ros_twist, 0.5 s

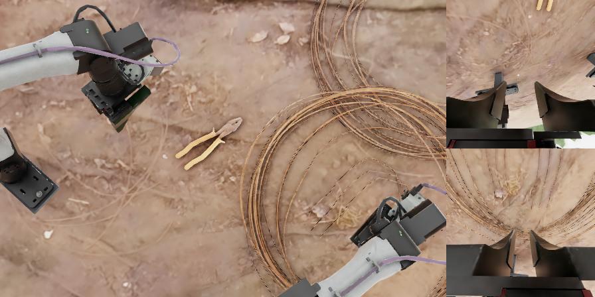R 378 -389 385, 31 9 -95, -1 -100 -10, 29. L 224 188 442, -3 -17 -99, -11 -98 17, 60. Camera 68 -258 1570, 22 19 -96, 65 -76 0

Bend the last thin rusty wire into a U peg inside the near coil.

right_twist: {linear: {x: 0.007, y: 0.049, z: 0.067}, angular: {x: -0.08, y: -0.25, z: -0.02}}
right_gripper: {position: 0.030}
left_twist: {linear: {x: 0.000, y: 0.000, z: 0.000}, angular: {x: 0.00, y: 0.00, z: 0.00}}
left_gripper: {position: 0.060}
